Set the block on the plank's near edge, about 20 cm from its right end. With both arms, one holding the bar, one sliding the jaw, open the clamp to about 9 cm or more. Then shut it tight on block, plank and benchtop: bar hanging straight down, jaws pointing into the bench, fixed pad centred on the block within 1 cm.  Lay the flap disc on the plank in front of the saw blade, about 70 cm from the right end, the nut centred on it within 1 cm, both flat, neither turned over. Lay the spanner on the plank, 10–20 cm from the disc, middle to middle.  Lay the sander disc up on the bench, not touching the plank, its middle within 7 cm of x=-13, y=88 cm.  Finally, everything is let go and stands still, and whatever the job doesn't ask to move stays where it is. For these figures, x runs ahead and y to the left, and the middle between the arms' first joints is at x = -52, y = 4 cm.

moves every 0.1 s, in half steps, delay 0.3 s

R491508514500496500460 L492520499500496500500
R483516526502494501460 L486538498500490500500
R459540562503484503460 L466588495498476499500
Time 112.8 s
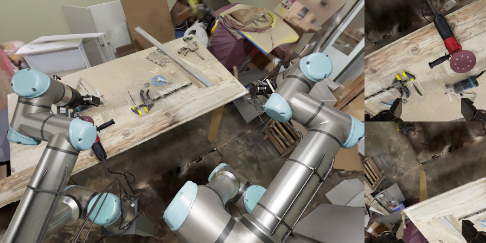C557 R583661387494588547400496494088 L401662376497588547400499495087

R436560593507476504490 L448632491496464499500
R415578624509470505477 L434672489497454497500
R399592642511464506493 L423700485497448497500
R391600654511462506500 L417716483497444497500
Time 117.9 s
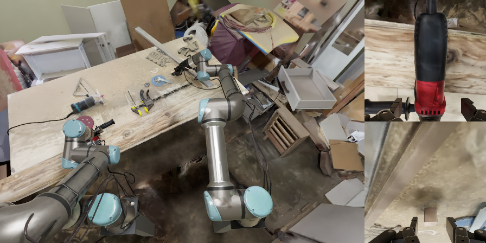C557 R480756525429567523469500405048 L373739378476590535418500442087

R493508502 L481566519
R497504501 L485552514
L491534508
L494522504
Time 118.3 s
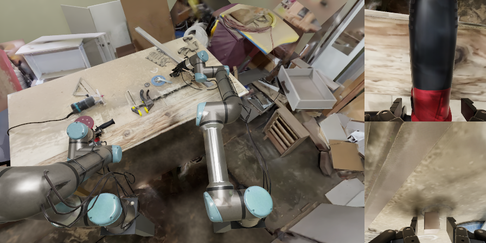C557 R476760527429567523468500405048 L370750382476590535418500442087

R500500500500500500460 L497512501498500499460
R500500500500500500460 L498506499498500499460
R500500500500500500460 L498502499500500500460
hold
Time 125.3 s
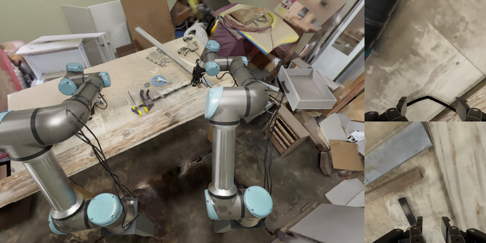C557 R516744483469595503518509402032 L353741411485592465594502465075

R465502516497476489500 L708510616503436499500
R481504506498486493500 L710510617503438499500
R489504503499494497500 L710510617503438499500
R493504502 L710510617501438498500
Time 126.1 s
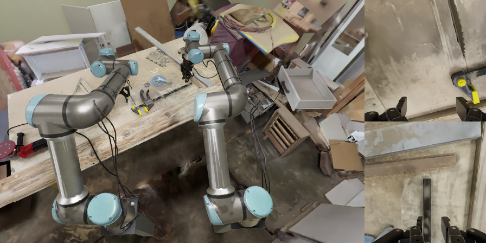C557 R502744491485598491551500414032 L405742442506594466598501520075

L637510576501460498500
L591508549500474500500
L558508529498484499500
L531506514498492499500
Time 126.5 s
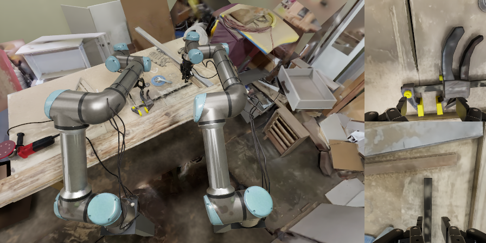C557 R502744491485598491551500414032 L428742456514594469590500543075

L516506507
L508506502
L504506499
L503506499
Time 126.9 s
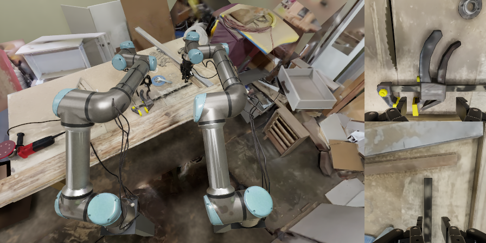C557 R502744491485598491551500414032 L437743460517594471586500551075

L501504498
R502496501
R502496501
hold
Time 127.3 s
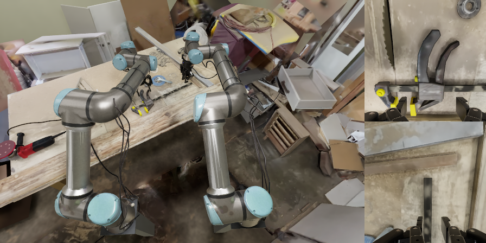C557 R502745491485598490551500414032 L438743461518594470586500551075

hold
hold
hold
hold
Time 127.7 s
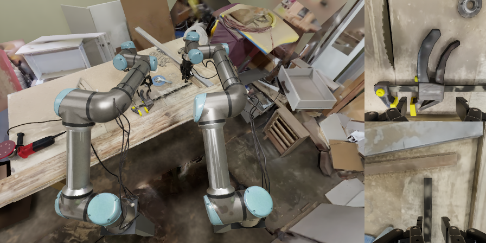C557 R502744491485598491551500414032 L438744461518594470586500551075

R498516499 L501514498
R496532501 L505530497
R491562501 L511558493
R487588502 L514582490
R484598499 L518588485
R482596496 L516584482
R485578495 L514566483
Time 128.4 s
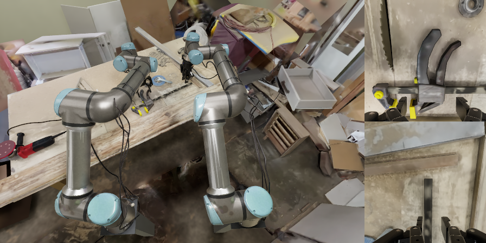C557 R502746491485598491551500414032 L438746460518594470586500551075

R489560496 L511550487
R490540497 L507532492
R492526498 L506520496
R494518498500500500468 L503512497500500500460
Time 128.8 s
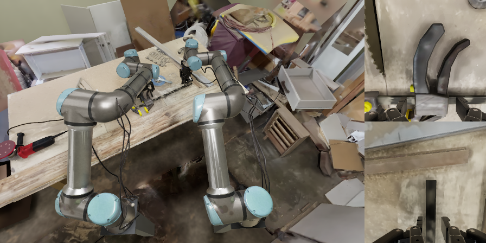C557 R501756491485598491551500414032 L439755459518594470586500551075

R495512496500500500468 L503506499500500500460
R497510497500500500468 L503504499500500500460
R497508497
R498504499500500500483 L503502499500500500460
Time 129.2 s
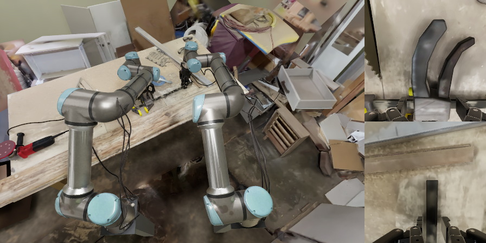C557 R500760491485598491551500414032 L440759458518594470586500551075

R498502499500500500483 L501502498500500500460
R498500499500500500483 L501502498500500500460
R498494499 L500494500500500500460
R498486499 L502488501
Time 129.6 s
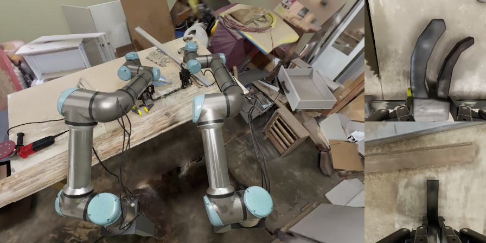C557 R500761491485598491551500414018 L440759458518594471586500551056

R499484497 L504486501
R499482497 L506482502
R498478499 L509480505
R497474501 L512478508
R497474501 L513478511
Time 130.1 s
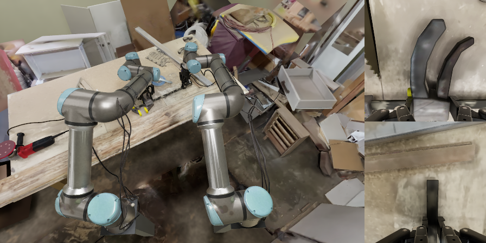C557 R500761491485598491551500414018 L440759457518594470586500551056

R496474501 L515478511
R496474501 L517478512
R496476501 L519478513
R496476501 L522480516
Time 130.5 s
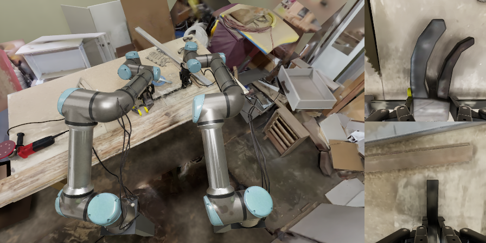C557 R500760491485598491551500414018 L441758458517594470586500551056

R494476498 L526480517
R494478498 L530482518
R494478498 L535482522
R494482498 L539484523
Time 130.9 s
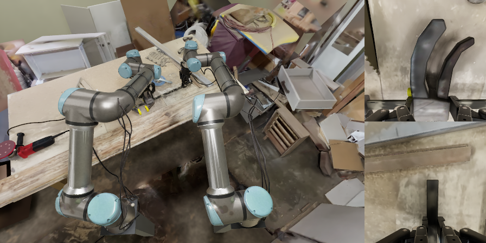C557 R500758491485598491551500414018 L442756458517594470586501551056

R492484498 L542488526
R492486498 L546490528
R492488498 L548492528
R490488497 L548492528
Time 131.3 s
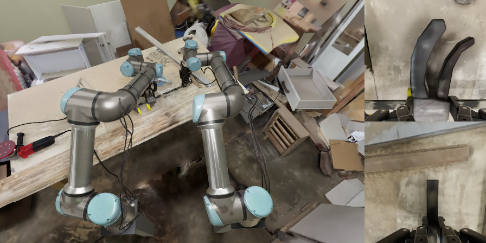C557 R500756491485598491551500414018 L445754461517594470586501551056

R490488497 L548492528
R490488497 L544492527
R490490497 L541492524
R490490497 L534492519
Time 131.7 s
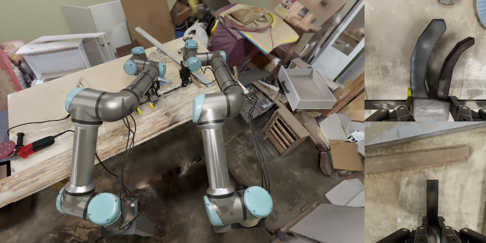C557 R500756491485599491551500414018 L450754463517594470586501551056

R490490497 L529492516
R490490497 L522492511
R490490497 L516492509
R492490498 L513492506
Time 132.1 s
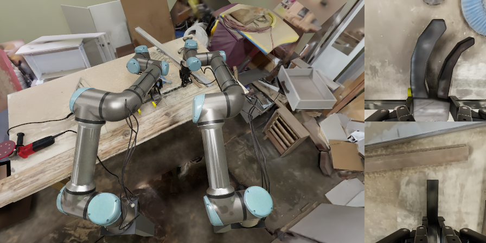C557 R500756491485599491551500414018 L454754466517594470586501551056

R492490498 L511492506
R492490498 L509494505
R492490498 L509494505
R492490498 L509494505
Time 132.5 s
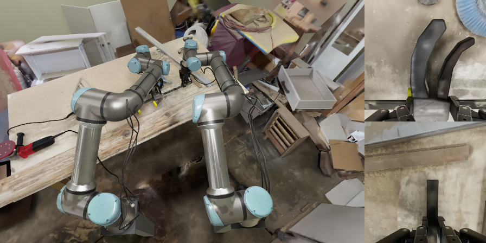C557 R499756491485599491551500414018 L455754466517594470586501551056

R492490498 L507492504
R492490498500498500515 L507492504
R492490498500498500515 L507492504
R492490498500498500515 L507492504
R492490498500500500515 L507494504
R501472503500500500506 L503494503
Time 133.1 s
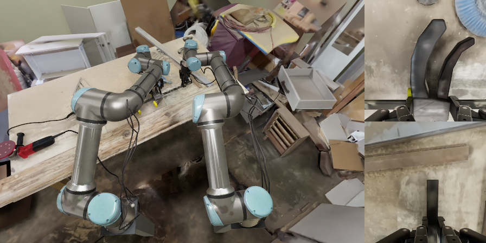C557 R499756491485599491551500414018 L455754467517594470586501551056

R509456505 L499496502
R529414514 L499496502
R551378523500504500500
R584366519501522503500
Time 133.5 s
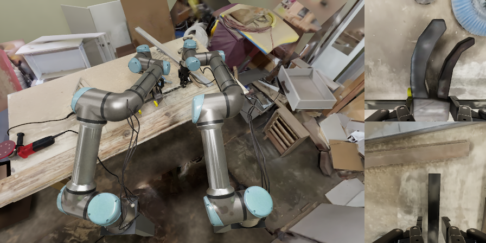C557 R498756490485598491551500414032 L456754467518594470586500551056

R612366511501538503500
R636382496501560504500 L506486502
R651398482500574506500 L509474505
R660410474502584507500 L523442512500504500490
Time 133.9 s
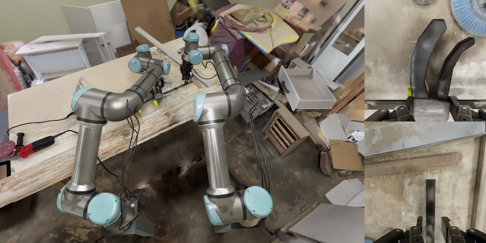C557 R503744492485598491549499413032 L456753467518594471586500551056

R666416468502590507500 L536414520500506500490
R669420465502592507500 L548394520500514500490
R669422465501594509500 L555386518502520501490
R670422463501594509500 L560396503504534499490
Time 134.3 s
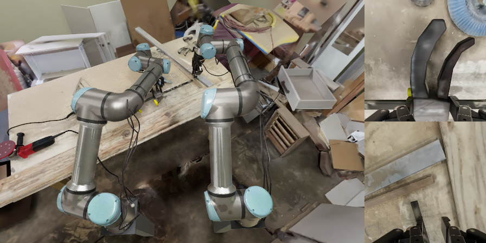C557 R520732491481598496523500403032 L457750468518594471586500551056

R670424463501594509500 L562406491509546499490
R667430454501594509468 L564424472514564496490
R662436443503596509468 L566438459516576495490
R649452416505594510468 L567446448520586492490
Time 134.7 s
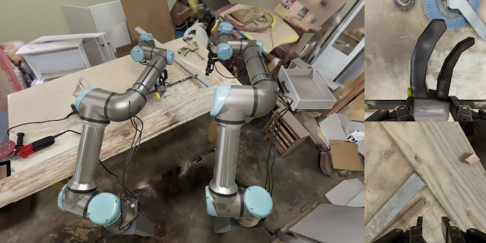C557 R537724487478598503489501401032 L462738470516594470589499546056

R640466394507594511469 L567456442521592492490
R624482372509592511485 L567460438521596492490
R611494355511590512500 L567462436521596492490
R588502371510574509500 L567464436521598492490
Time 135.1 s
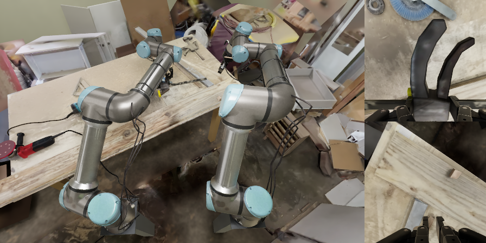C557 R559715480478597514447500415008 L471729466509596473599495516056

R568504390508560507500 L567464436523598493490
R543504426507538504500 L569466436523598493490
R528500454503524503500 L569466436526596492490
R516498476504512501500 L576476436530594493490
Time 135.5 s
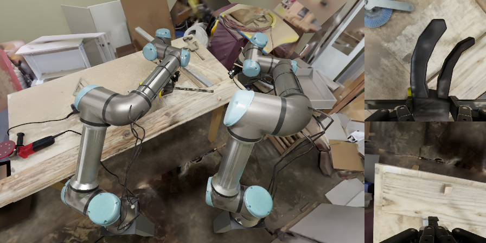C557 R573714465481595525421500439000 L479724459503598479597492476056

R510498489502506501500 L581482438533592494490
R506496494 L591496439542588495490
R503496497 L599508442547584497490
R503496499 L609522443556578495490
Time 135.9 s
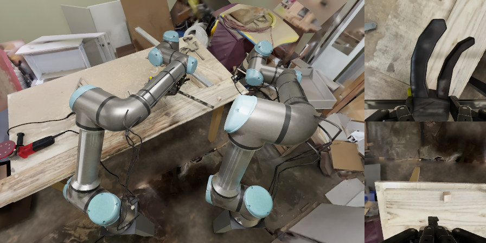C557 R576715458483594529414500450000 L488720451500599489579493440056

L617532446563574495490
L623540446567572495490
L627544445570570493490
L629544446571570494490
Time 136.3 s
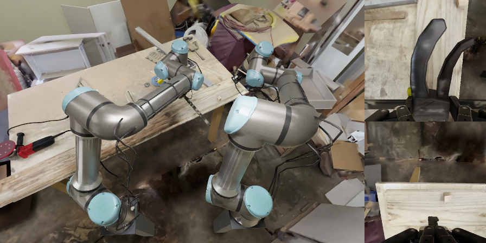C557 R577715457483594530413500450000 L498720445501600505557503418056

L630546444572568492490
L630544444572568492490
L631544442572568492490
L630546444574568493490
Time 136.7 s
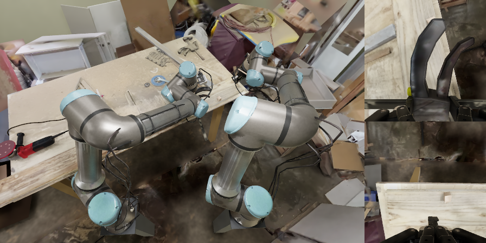C557 R577714457483594530413500451000 L515726439511594534527530408056

L631550442574568493490
L631558448575564491490
L629566454575560489490
L628582468578550486490
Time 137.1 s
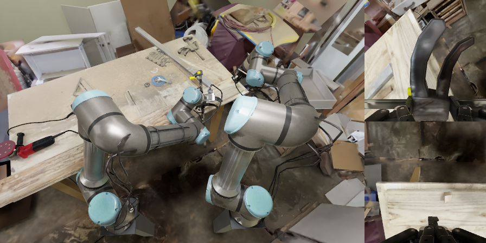C557 R577714457483594530413500450000 L531731433527579555503556417056

L629598479581544484490
L630620496585534479490
L630638509587526474490
L625652518585520471490
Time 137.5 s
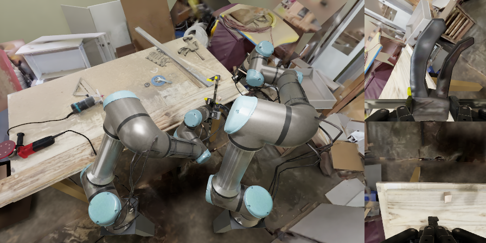C557 R577714457483594530413500450000 L548739428546558567488579440056

L617664523581516470490
L594664520568510474490
L575662516556508476490
L547650509539504483490
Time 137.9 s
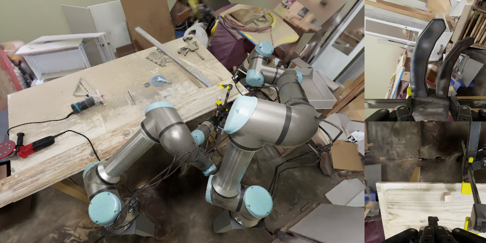C557 R577714457483594530413500450000 L563751429559532575490594468056

L526638504525502489490
L513612500515502494490
L505588497507502498490
L501558498
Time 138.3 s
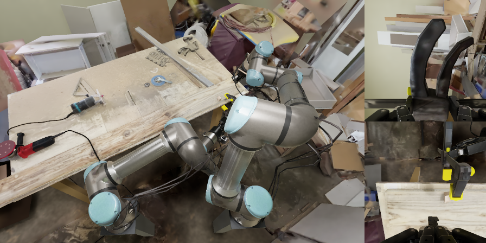C557 R577714457483594530413500450000 L575773432564502577500600497056

L499536497
L498520499
L498510499
L498506499
